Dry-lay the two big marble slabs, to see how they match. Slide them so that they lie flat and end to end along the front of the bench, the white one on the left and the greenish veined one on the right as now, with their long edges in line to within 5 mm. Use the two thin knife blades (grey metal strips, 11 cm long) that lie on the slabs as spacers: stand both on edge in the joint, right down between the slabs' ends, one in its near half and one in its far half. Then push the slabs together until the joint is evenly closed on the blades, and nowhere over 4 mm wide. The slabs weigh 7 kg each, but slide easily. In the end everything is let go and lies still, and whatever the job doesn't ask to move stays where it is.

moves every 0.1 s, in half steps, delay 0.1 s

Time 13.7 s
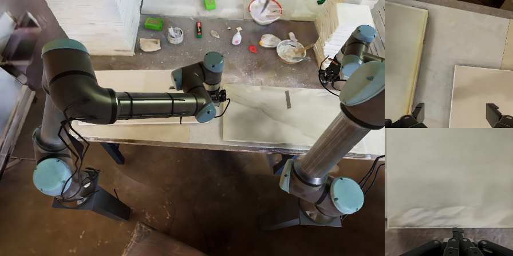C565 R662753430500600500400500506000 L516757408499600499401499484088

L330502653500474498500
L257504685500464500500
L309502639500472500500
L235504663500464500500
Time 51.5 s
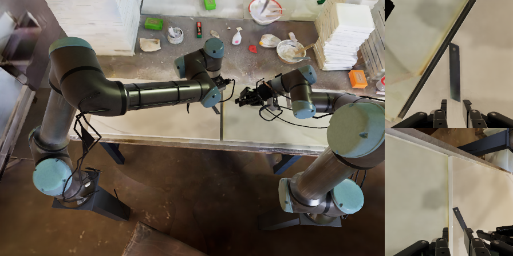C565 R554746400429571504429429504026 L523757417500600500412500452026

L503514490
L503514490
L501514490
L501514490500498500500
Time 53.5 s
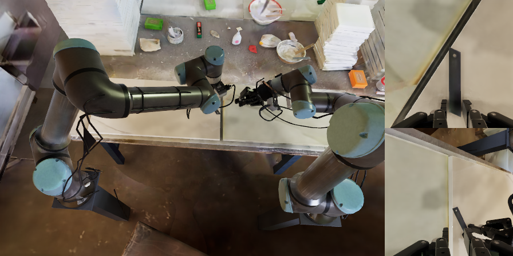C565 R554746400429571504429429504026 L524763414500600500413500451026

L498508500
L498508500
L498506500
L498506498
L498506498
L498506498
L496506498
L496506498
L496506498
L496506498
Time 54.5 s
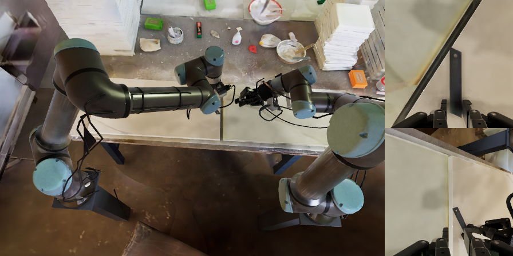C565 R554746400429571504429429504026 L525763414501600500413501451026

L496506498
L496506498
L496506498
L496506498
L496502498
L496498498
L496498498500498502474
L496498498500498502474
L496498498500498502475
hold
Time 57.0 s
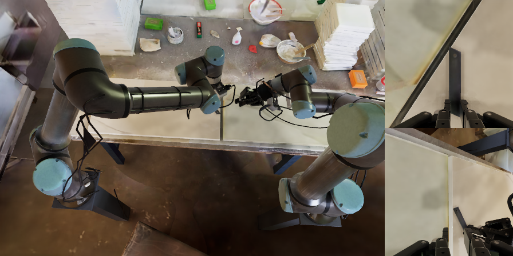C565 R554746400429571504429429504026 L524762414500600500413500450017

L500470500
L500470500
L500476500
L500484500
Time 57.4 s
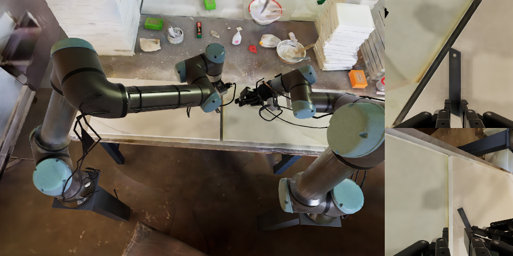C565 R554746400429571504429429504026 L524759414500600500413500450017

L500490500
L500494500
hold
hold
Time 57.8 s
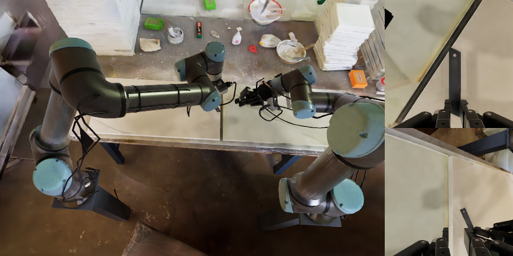C565 R554746400429571504429429504026 L524757414500600500413500450017

hold
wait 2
L504500500501506492490
L508498497502512484490
R490500501 L512494495505520471490
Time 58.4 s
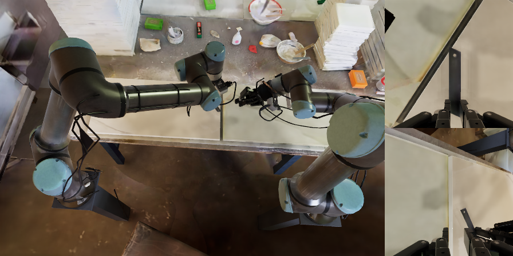C565 R554746400429571504429429504026 L524757414501600500413501451017

R482500502 L514490495508528463490
R472498503 L516486494510532457490
R468498503 L518484494511534453490
R464498504 L520482494511534451490
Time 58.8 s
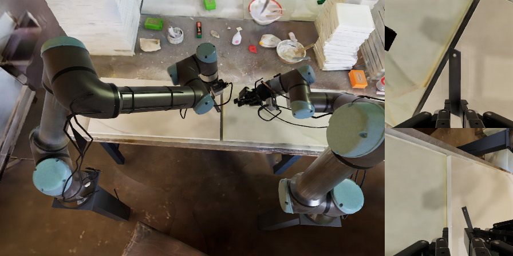C565 R552746400429571504429429504026 L526756413515599502410515460017

R464498504 L519482492511534451490
R462500504 L519482492511536451490
R464500504 L517482492511536451490
R472500503 L513486493508528463490
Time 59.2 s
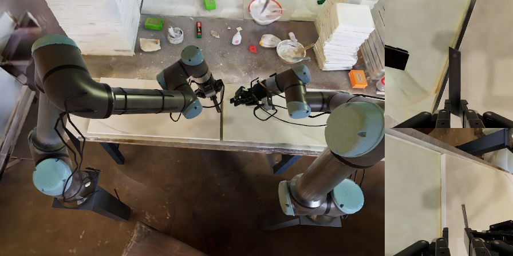C565 R548746400429571504429429504026 L529753412535593503410535474017

R472500503 L511486493509526465490
R474498503 L511486493509524465490
R476498502 L510490495507522469490
R476498502 L510492495507522469490
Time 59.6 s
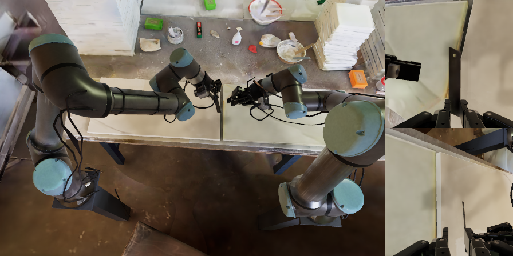C565 R545746400429571504429429504026 L531751412550586502415550486017

R478500502 L510494495507520471490
R478500502 L510494495507520471490
R482500502 L508496495506516477490
R482500502 L506498495504514480490
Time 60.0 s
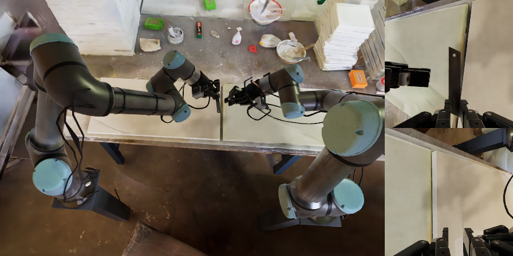C565 R542746401429571504429429504026 L533749411562578499422562496017

R484500502 L504500498504512483490
R484500502 L504500498503512486490
R486500501 L502502498503510488490
R486500501 L502502498503510488490
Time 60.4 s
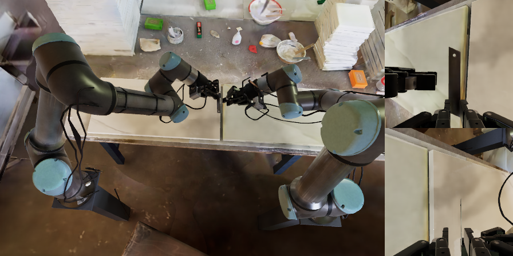C565 R540746401429571504429429504026 L534748411567574497426567501017

R488500503 L502504498503508490490
R490500503 L500504498501506494490
R490500503 L498506500
R492500501 L498506500
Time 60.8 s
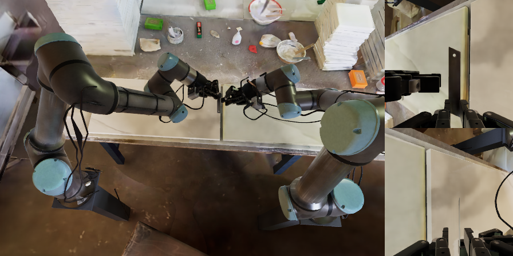C565 R538746401429571504429429504026 L534748410570571496429570504017

R492500501 L498506500
R492500501 L498506500
R490500501 L498506500
R490500501 L498506500
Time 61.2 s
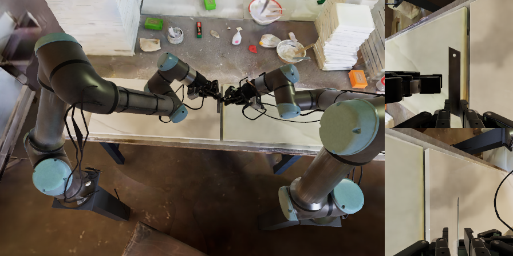C565 R537746401429571504429429504026 L534748410571571495429571505017

R490500503 L498504500
R492500503
R492500503
R492502501
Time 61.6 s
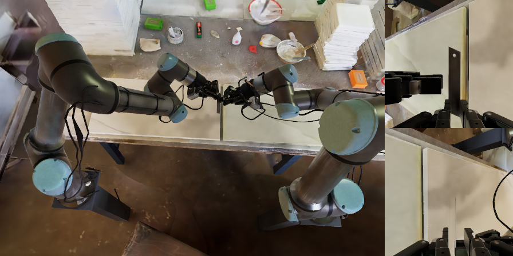C565 R536746401429571504429429504026 L534749410570571495429571505017

R492502501
R494502501
R496502500
hold
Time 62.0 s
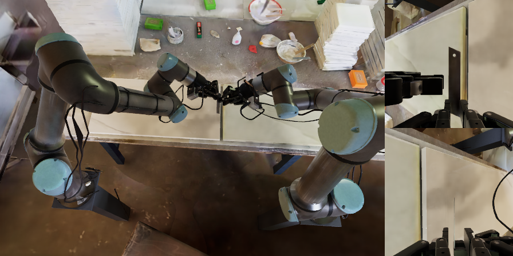C565 R535746401429571504429429504026 L534749410570571495429571505017

hold
hold
hold
R494506501
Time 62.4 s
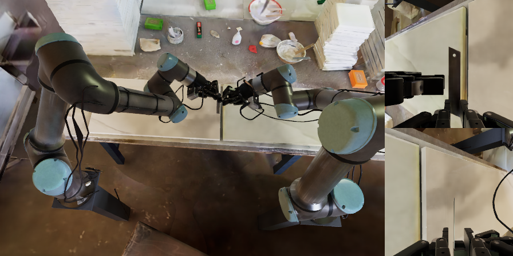C565 R535747401429571504429429504026 L534749410570571495429571505017

R488512501
R484516502
R482518502
R486514501
R490510501
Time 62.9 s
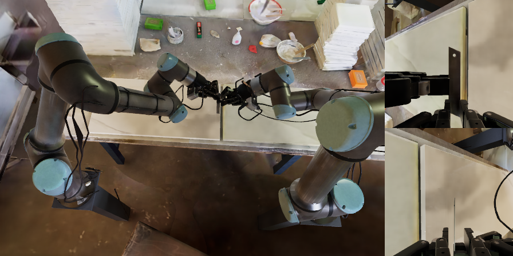C565 R533749401429571504429429504026 L534749410570571495429571505017

R494506501500500500474
R496504500500500500474
R498502500500500500474
hold
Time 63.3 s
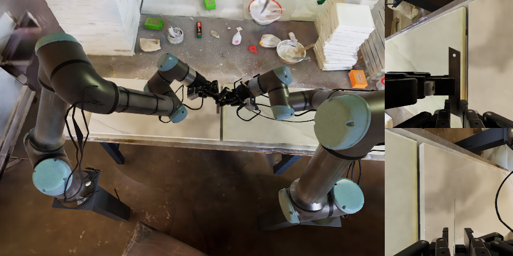C565 R533749401429571504429429504020 L534749410570571495429571505017

R500500500500500500486
hold
L500500500500500500514
L500500500500500500512
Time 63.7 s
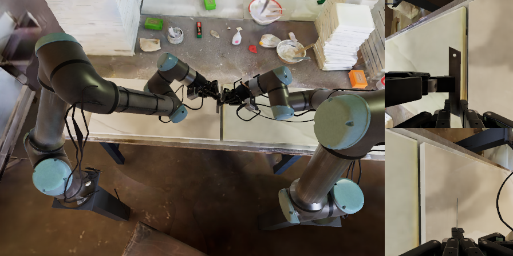C565 R533750401430571504429430504002 L534749410570571495429571505017

R502500498500500498498 L494494501500500500512
R506506495499500494498 L488486501500500500512
R507510487498500480498 L480482502500500500510
R508512479499500468498 L472480501
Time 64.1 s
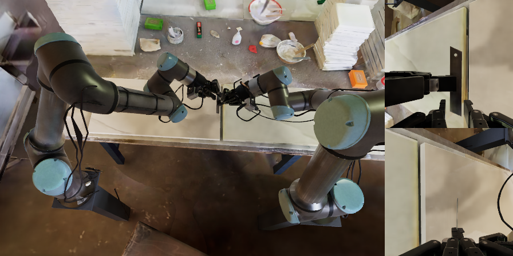C565 R533750401430572504428430504002 L534748410570571495429571505029

R509514473498500458498 L468482501
R509514469497500452498 L466486501
R509514465497500448498 L464490502
R511514465497500446498 L462494502
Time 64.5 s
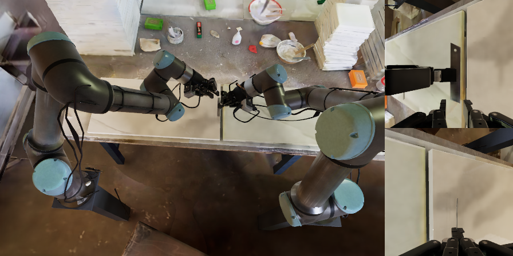C565 R534752398443582503418442505002 L530745411570571495429571505028

R511514465497500446498 L460498502
R511512465497500446498 L460500502
R511512465497500446498 L460500502
R509510467497498448498 L462500502
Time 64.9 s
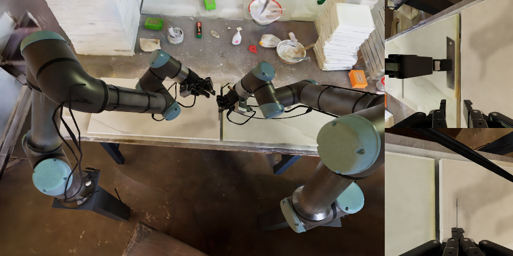C565 R535754394463593502407462506002 L526745411570571495429570505028

R507508471498498458498 L468500501
R507510473498498462498 L472500501
R508510475498500464498 L474500501
R508510477499500466498 L474500501
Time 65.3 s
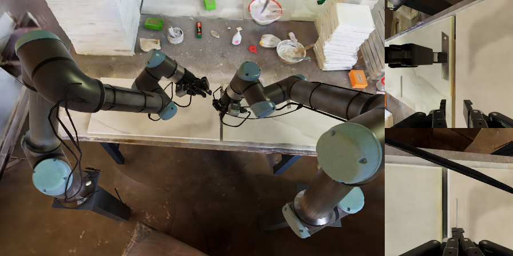C565 R536756390481598501402481505002 L522745411570571495429570505028

R506508481499500472498 L480500502
R504506483499500474498 L486500501
R504506483498500476498 L490500501
R503504488498500482498 L494502501
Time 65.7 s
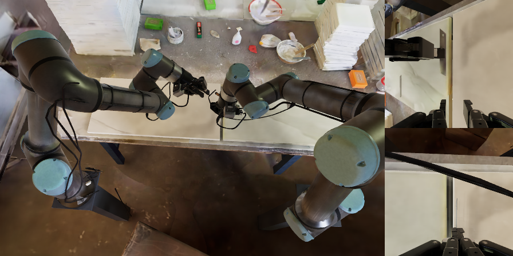C565 R537757388495600501400495505002 L520745411570571495429571505028

R503504488499500488498 L496502500
R503504488499500492498
R503504488
R503504488
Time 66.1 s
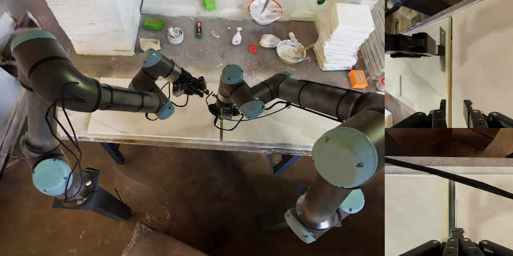C565 R537757387500600500400500506002 L519745411570571495429571505028

R503506488
R505506487
R503504490
R503504490
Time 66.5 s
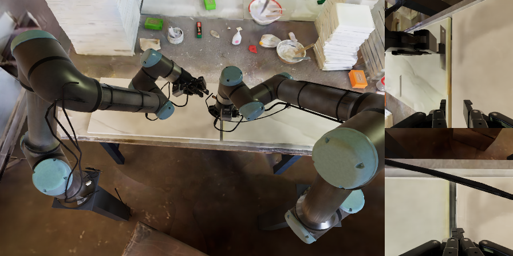C565 R537758385500600500400500506002 L519745411570571495429571505028

R503502490
R503502490
R503502490
R501502492
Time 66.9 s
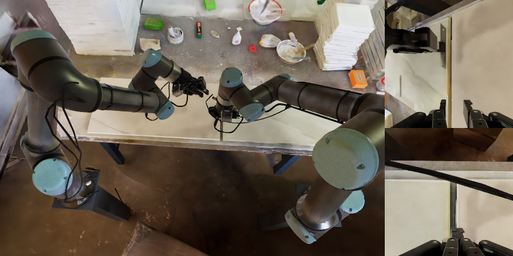C565 R537758384501600500400501506002 L519745411570571495429571505028

R501502492
R501502492
R501502492
R503502492
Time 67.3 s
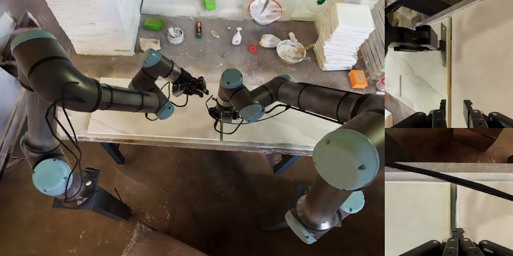C565 R537759383501600500400501506002 L519745411570571495429571505028

R503500492
R501500494
R501500494
R502498496
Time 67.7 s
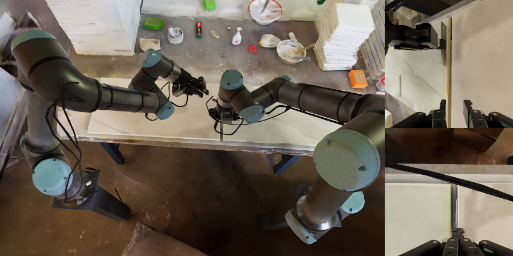C565 R537759383501600500400501506002 L519745411570571495429571505028

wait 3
R502504498
R504510498
R504516500
R502520500
R502522500
R502524500
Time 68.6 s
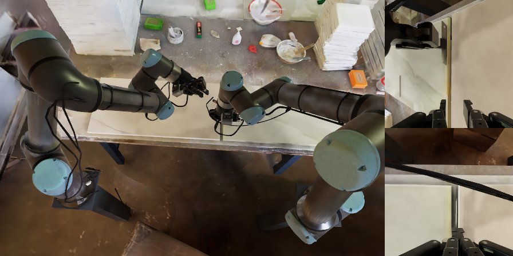C565 R538761382500600500400500506002 L519745411570571495429571505028

R502518500
R502514500
R502510502500500500514
R502508502500500500514
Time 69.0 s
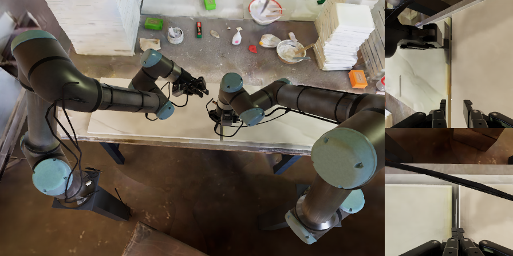C565 R538762382500600500400500506002 L519745411570571495429571505028

R500504502500500500518
R502504502498500500518
R502494502498500500512
R502488502498500500508
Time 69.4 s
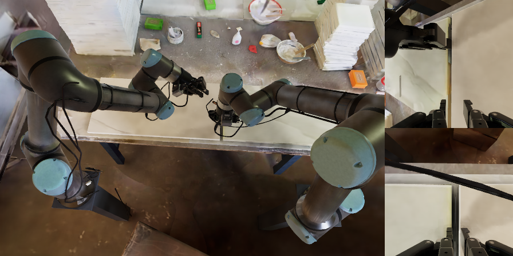C565 R538763382500600500400500505017 L519745411570571495429571505028

R502480502500500500508
R504474504500500500507
R509472505500500500506
R511472509
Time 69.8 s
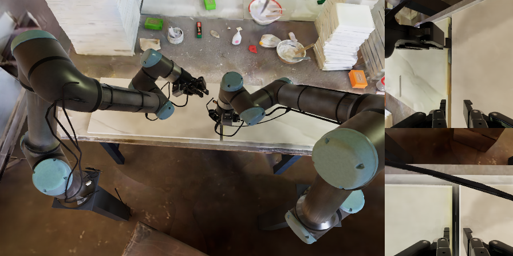C565 R538761382500600500400500505024 L519745411570571495429571505028

R511478509
R509486507
R505492506
R502496504
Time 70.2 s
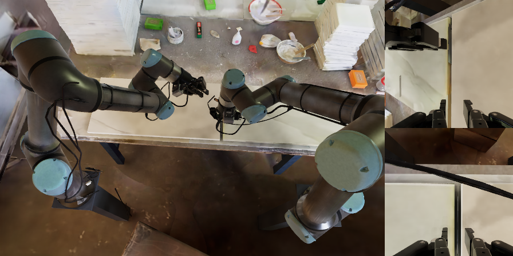C565 R539758383500600500400500505028 L519745411570571495429571505028

R502496502
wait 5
R509500513
R536500543
R579498587
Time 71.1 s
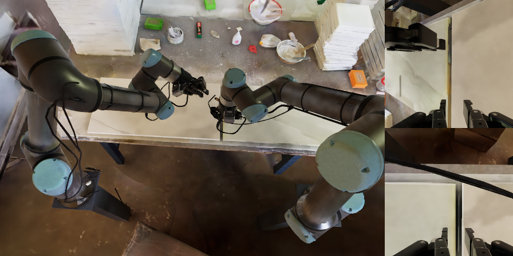C565 R540758384500600500400500505028 L519745411570571495429571505028

R631498632
R689496666
R662498637
R701498647
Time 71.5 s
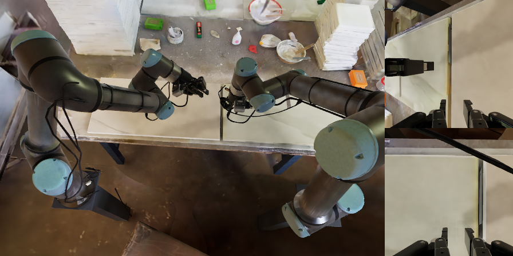C565 R553757397500600500400500505028 L519745411570571495429571505028

R737498648
R696498615
R730498614
R747498600
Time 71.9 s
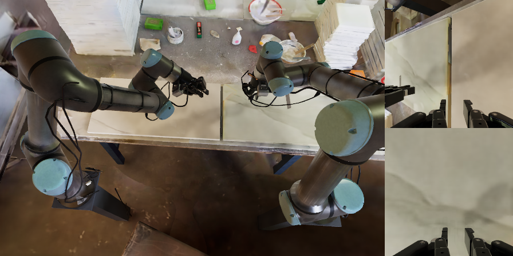C565 R581756416500600500400500505028 L519745411570571495429571505028

R698498575
R705498564
R688498550
R656500537
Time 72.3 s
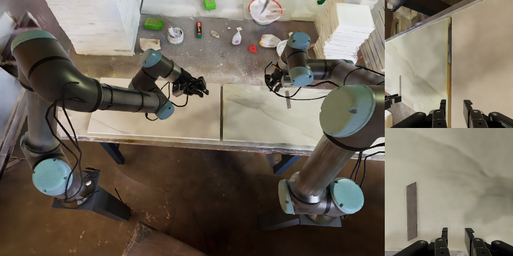C565 R607756426500600500400500505028 L519745411570571495429571505028

R611500523
R568502513
R535502507
R516504502
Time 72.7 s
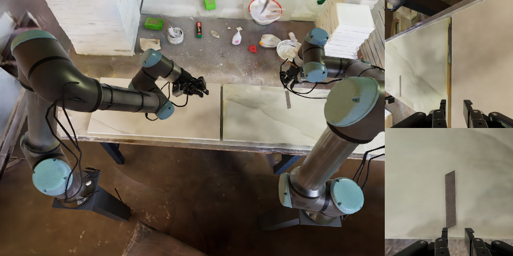C565 R619756428500600500400500505028 L519745411570571495429571505028

R508504501
R502504500
hold
hold
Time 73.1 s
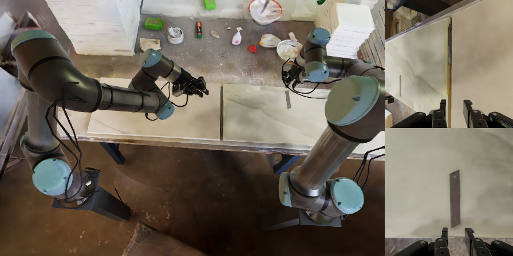C565 R621756429500600500400500505028 L519745411570571495429571505028

hold
R500510496 L510500495
R499516490 L517500490
R499522486500498500500 L527500487
R498526482 L531500485
R498528482500496500500 L535502485
R498528482 L535504485
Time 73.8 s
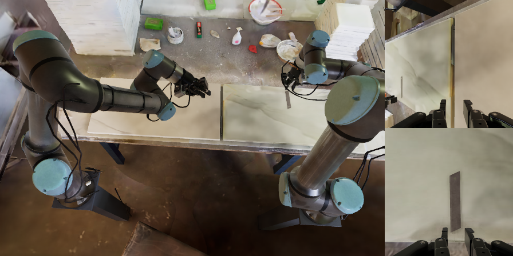C565 R621758427500600500400500505028 L522744410570571495429571505028

R499522486 L527504487
R499520490 L527504487
R499518492 L525504488
R500516496 L523502490
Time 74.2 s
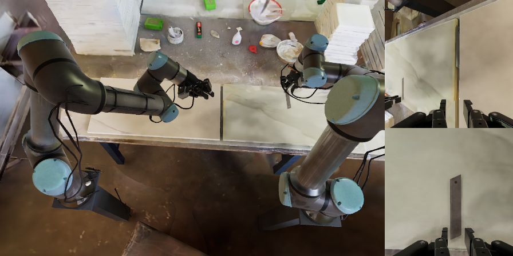C565 R620760426500600500400500504028 L525744408570571495429571505028

R500516496 L523502490
R500514498 L521502490
R500514498 L521504490
R500512498 L519504492
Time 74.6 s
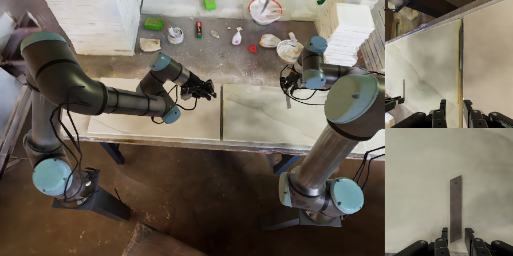C565 R620762425500600500400500504028 L528744407570571495429571505028

R500510500 L517504492
R500508500 L515504492
R500506500 L513502493
R500506500 L514502495
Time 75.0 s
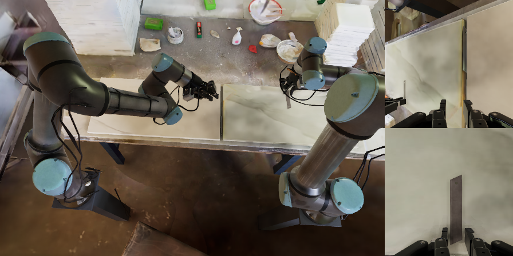C565 R620763425500600500400500504028 L530744406570571495429571505028

R500504498 L512502495
R500504498 L512504495
L510504495
L508504495
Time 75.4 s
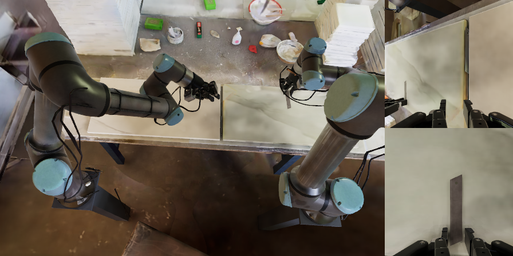C565 R620764425500600500400500504028 L531744405570571495429571505028

R500502500 L508504497
L508504497
L508502497
R500502500 L508502497
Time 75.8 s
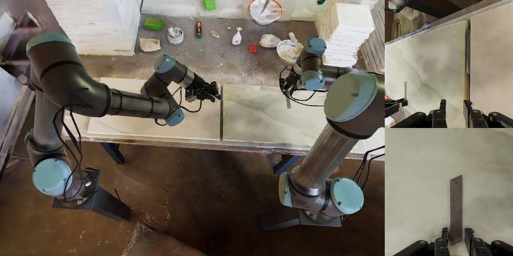C565 R620764425500600500400500504028 L532745405570571495429571505028

L508502497
L508502497
L508502497
R500502500 L506502497
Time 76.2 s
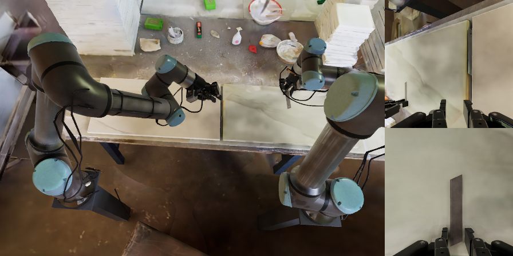C565 R620764425500600500400500504028 L533745404570571495429571505028

L506502497
L504502498
hold
hold
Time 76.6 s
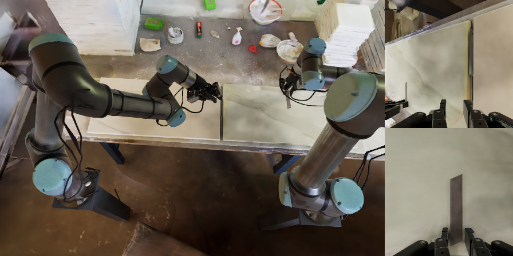C565 R620764425500600500400500504028 L534745404570571495429571505028

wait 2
L500502500
L502502500
L504500498
R500504498 L506500497
L508500497
R500504498 L508500497
R500504498 L508500497
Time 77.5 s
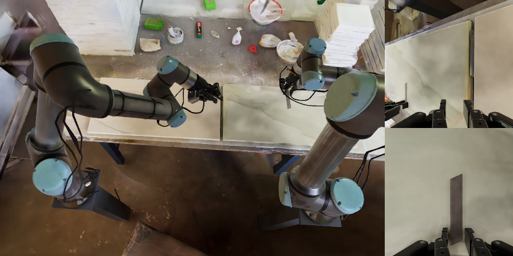C565 R620764425500600500400500504028 L535745404570571495429571505028

R500504498 L508500497
R500504498 L508498497
R500504498 L506498497
R500504498 L504498498
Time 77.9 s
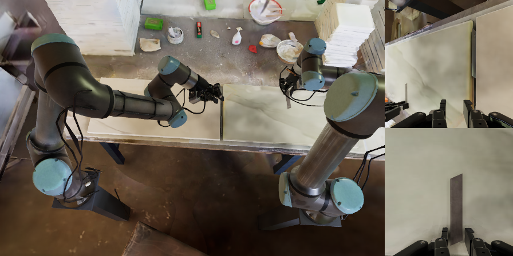C565 R620764425500600501400500504028 L536745403570571495429571505028

R500504498
R500504498
R500504498
R500504498
R500504498
R500504498
R500504498
R500504498
R500504498
R500504498
R500504498
R500504498
R500500498 L510500497
R500498498 L517500492
R500498498498498500472 L527500487
R500498498498498500472 L533502485
